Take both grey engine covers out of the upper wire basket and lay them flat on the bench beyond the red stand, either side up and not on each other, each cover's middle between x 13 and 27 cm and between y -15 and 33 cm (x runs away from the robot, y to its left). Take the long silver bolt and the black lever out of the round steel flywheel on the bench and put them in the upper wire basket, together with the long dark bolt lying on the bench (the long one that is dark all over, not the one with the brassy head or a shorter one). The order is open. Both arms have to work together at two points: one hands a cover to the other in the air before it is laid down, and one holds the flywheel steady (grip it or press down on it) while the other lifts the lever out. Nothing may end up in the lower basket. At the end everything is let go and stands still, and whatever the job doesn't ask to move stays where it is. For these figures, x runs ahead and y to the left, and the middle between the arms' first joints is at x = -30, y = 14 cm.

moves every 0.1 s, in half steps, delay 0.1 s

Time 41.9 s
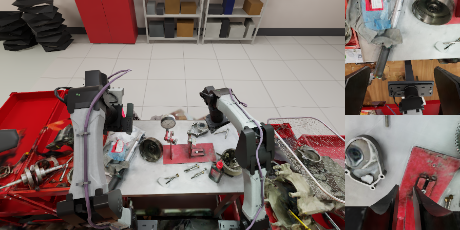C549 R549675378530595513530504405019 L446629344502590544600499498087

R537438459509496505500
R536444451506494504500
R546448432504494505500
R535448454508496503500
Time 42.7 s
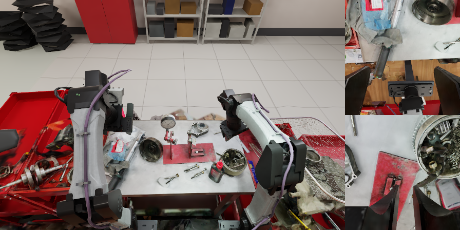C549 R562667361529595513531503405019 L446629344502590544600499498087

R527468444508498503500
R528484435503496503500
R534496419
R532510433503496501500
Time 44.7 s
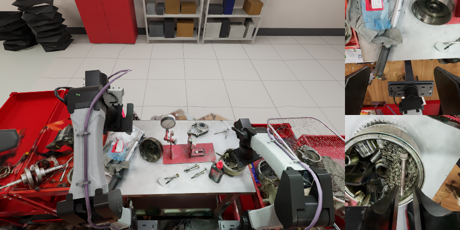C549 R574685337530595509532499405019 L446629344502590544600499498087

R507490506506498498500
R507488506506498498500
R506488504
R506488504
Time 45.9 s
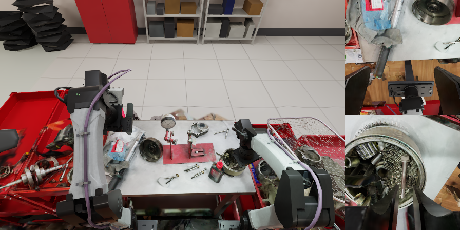C549 R574685337530595510533499406019 L446629344502590544600499498087

R503492503
R501494502
hold
hold
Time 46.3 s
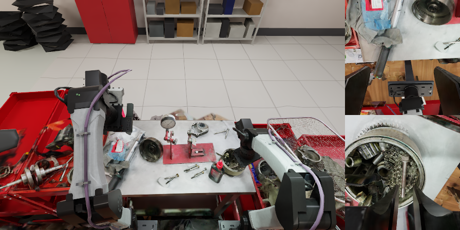C549 R575684337531595511533501406019 L446629344502590544600499498087

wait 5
R501506504
R501516504
R502526506
R503534503500502500500
R504540500
R504534499
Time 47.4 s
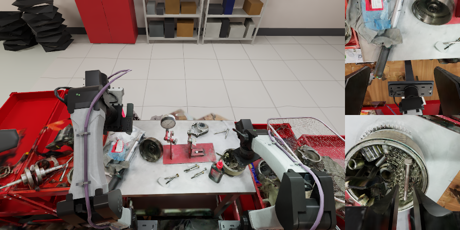C549 R575686338531594513533503405019 L446629344502590544600499498087

R503532501
R504534499
R503540497493502499500
R504536494493502499500
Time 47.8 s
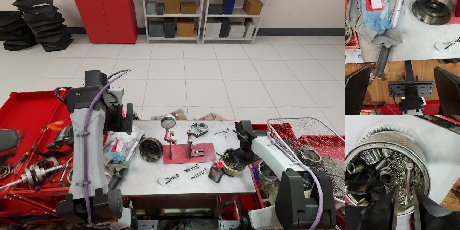C549 R575688339531594514532503405019 L446629344502590544600499498087

R502530495493502499500
R500524496494502500500
R500524494494502500500
R501524493494500500500
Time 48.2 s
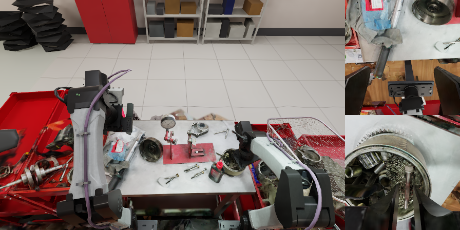C549 R575689339531594514532503405019 L446629344502590544600499498087

R499522492494500500500
R501518491492502501481
R501514491492502501481
R501514491494502500493
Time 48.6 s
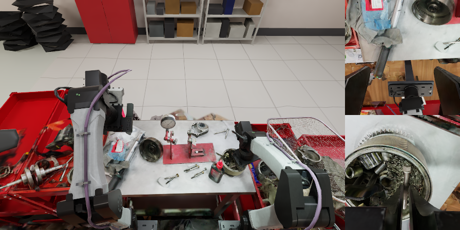C549 R575689339531594514532503405006 L446629344502590544600499498087

R500514494494500500495
R500514494494500500495
R500514494494500500495
R500514494494500500495
R500514494494500500495
R500514494494500500495
R500512494
R500512494
R500512494
R500512494
R500512494
R500512494
R500512494
R500512494
R500496494
R500478494
R500438494
R500396494
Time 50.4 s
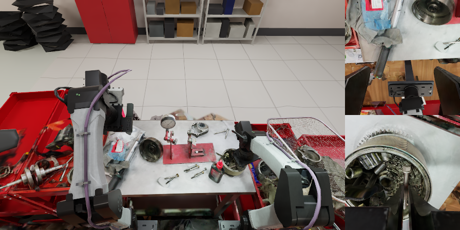C549 R575688339531594512532502405005 L446629344502590544600499498087

R516366502
R533356497497498499495
R559362491495496498495
R571372489492494497495
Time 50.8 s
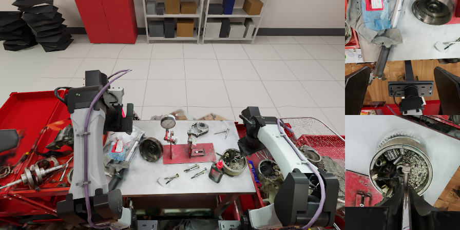C549 R581666345533593517531506405005 L446629344502590544600499498087

R579386492488490496495
R578394497486486497495
R582404501488484498495
R585408503491484499495
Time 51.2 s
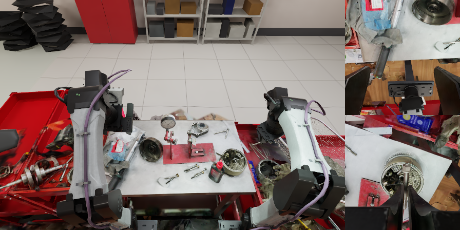C549 R597648349537591517531505405005 L446629344502590544600499498087

R578428501492482501495
R568448503494482502495
R557462503494482502495
R533474502495484504495
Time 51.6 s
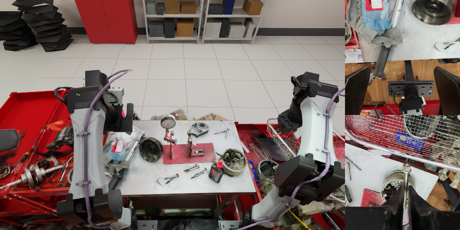C549 R613638352539591517534502406005 L446629344502590544600499498087

R538480509499484503495
R548488511501486504495
R565488517503486503495
R549490515503488503495
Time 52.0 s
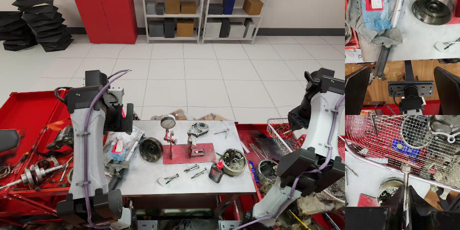C549 R621637354539591517537501407005 L446629344502590544600499498087

R542506518500486504495
R539522521498486505495
R552532527496486506495
R540524519498490505495
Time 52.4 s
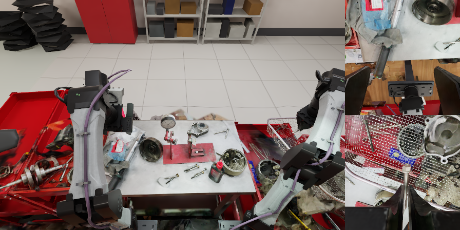C549 R632641356537591515541499409005 L446629344502590544600499498087

R526536517494490507495
R512546514493490509495
R515562520491492510495
R512554519493494509495
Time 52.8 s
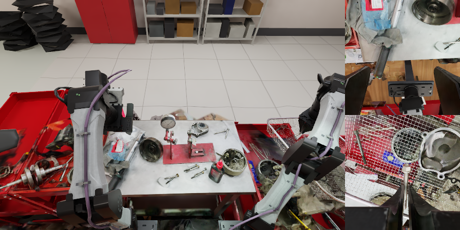C549 R637647357535593511543494410005 L446629344502590544600499498087

R512566519493494509495
R510570520496494506495
R509570518498496505495
R510562520
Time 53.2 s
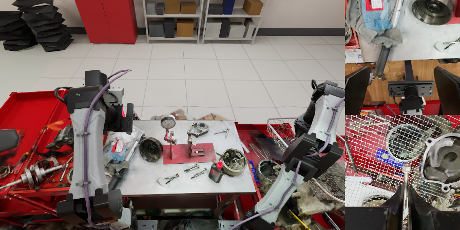C549 R638661357529596502546488412005 L446629344502590544600499498087

R513548521508498499495
R512538519509498496495
R510522520511498496495
R510504520513498495495
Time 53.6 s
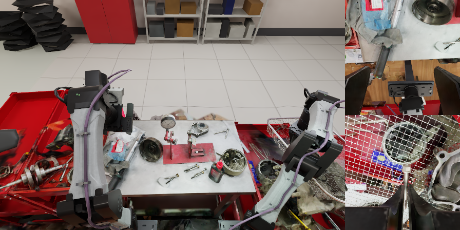C549 R638671357527596500546487412005 L446629344502590544600499498087

R507496519513498495495
R506498515513500495495
R503502512511500496495
R503508512510500498495
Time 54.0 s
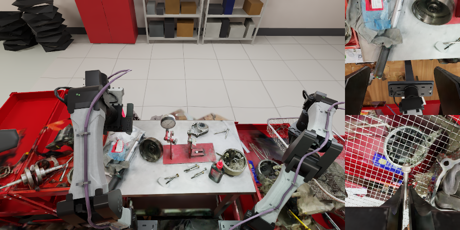C549 R639672358528596502546488412005 L446629344502590544600499498087

R503516512508500499495
R503518512506500500495
R503518512506500500495
R503518512
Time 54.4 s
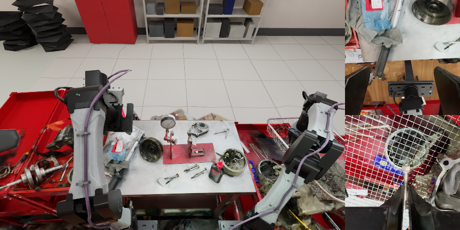C549 R639671358530595503546489412005 L446629344502590544600499498087

R503518512
R503518512
R502518510
R502518510
R502518510
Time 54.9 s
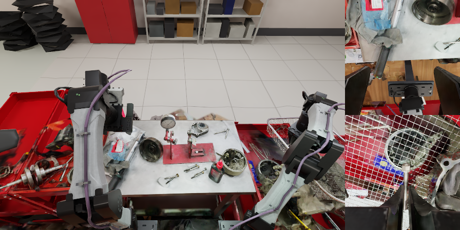C549 R639672358530595504546489412005 L446629344502590544600499498087

R502516510
R502514510
R502514510
R502514510
R502514510
R502514510
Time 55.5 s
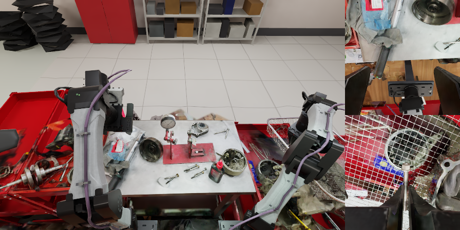C549 R639672359530595504546489412005 L446629344502590544600499498087

R501514508
R498512505
R497512503
R497512503
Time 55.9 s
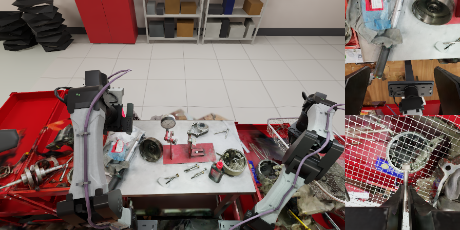C549 R640672359531595505546490412005 L446629344502590544600499498087

R496512501
R496512501
R496512501
R496512501
R496512501
R496512501
R496512501
R494512502500500504521
R494512502500500504521
R494510502500500504516
R496506500
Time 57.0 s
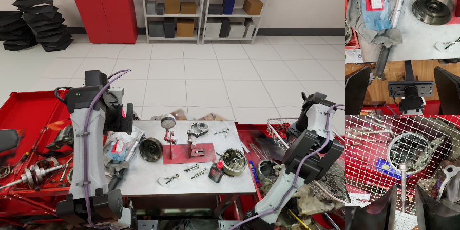C549 R640673360531595506546490412025 L446629344502590544600499498087

R496490500
R496474500
R497436499
R499396496501498502500
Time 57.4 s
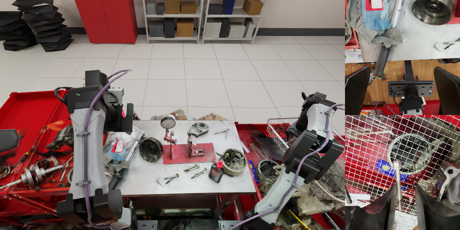C549 R641672361531595506546490412025 L446629344502590544600499498087

R507378469505486496500
R512384439506476493500
R513426409503468492500
R517440403512464487500
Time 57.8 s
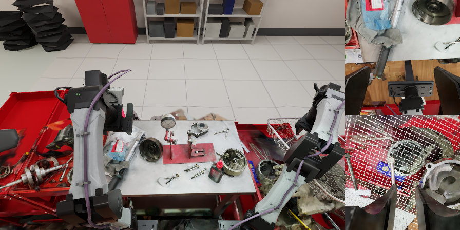C549 R646659356533594509551490415025 L446629344502590544600499498087

R516446422519464484500
R530442447529462475500
R537444464532460472500
R533452465528460474500
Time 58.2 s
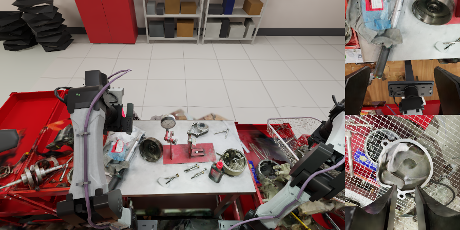C549 R648658340534593516560491421025 L446629344502590544600499498087

R532460478526464474500
R529466493525468477500
R524472501524472480500
R521472504522476480500
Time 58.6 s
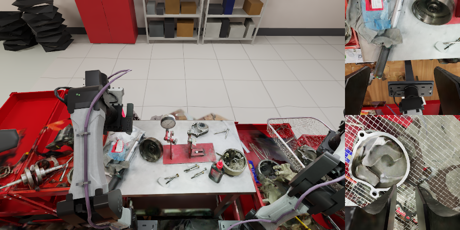C549 R652660332536589527570493429025 L446629344502590544600499498087

R516464509520480481500
R513460516519484482500
R511460522517488484500
R507466523514490486500
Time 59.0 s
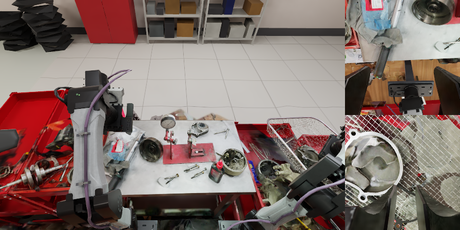C549 R654662331537587532574493433025 L446629344502590544600499498087

R506472519514492488500
R506474519513494488500
R505472517513494490500
R502468516512496491500
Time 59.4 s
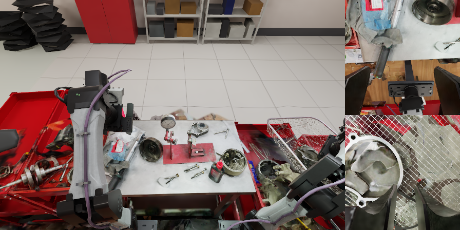C549 R655663332538586533574493433025 L446629344502590544600499498087

R501468514512496491500
R499466513510496492500
R499466513510496492500
R498466512510496494500
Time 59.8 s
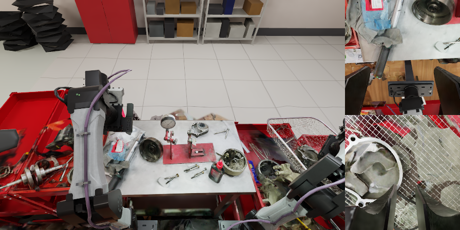C549 R655664332538586534574493433025 L446629344502590544600499498087

R498466512510496494500
R498466512510496494500
R498466512510496494500
R498466512510496494500
R498468512510496492500
R499470509508496493500
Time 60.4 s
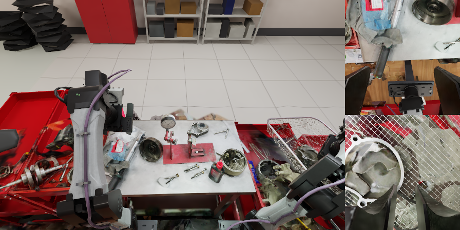C549 R655663333538586535575494434025 L446629344502590544600499498087

R503476507506498493500
R503486507
R502490506
R502490506
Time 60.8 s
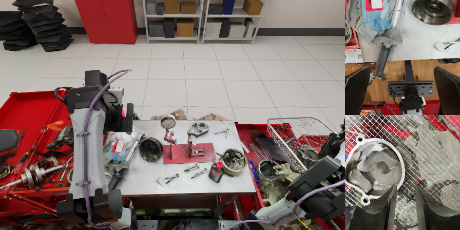C549 R655661333539584537575494434025 L446629344502590544600499498087

R502490506
R502490506
R502490506
R502490506
R501492504
R503494503
R501496502
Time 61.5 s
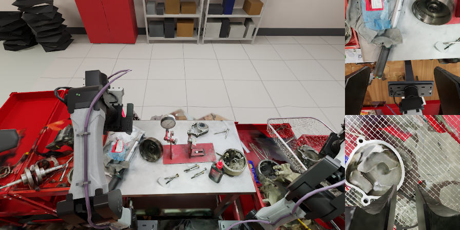C549 R655660333540583538575494434025 L446629344502590544600499498087

R501496502
R501496502
R501496502
R501496502
R501496502
R501496502
R501496502
R503496501
R503496501
R504504505
R506512509
R509522512
R509530512
R506536510
